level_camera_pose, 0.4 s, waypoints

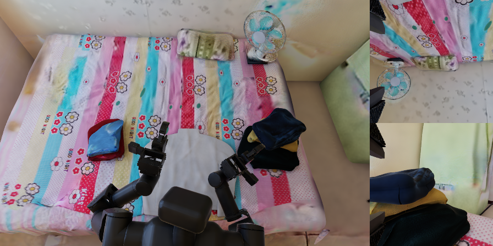R 448 1110 454, 81 25 52, -22 97 -13, 82. L -66 968 508, 26 34 91, 10 -94 32, 82. Camera 1325, 2 87 49, 100 -2 0
R612777364581525552478597487082 L483742377526534591510406532082

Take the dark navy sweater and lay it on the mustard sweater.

R607770360581526552477596487082 L483742377525534591510406532082
